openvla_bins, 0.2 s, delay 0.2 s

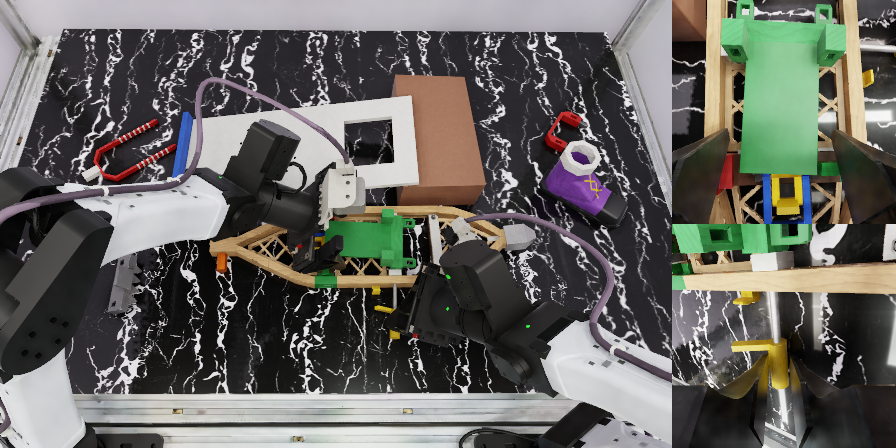R 93 139 720, -46 -4 89, 84 30 45, 15. L 6 20 761, 82 27 50, -1 89 -45, 83. Camera 724, 1 -45 -89

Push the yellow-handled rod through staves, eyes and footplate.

129 129 128 128 129 128 33 128 128 128 128 128 128 249
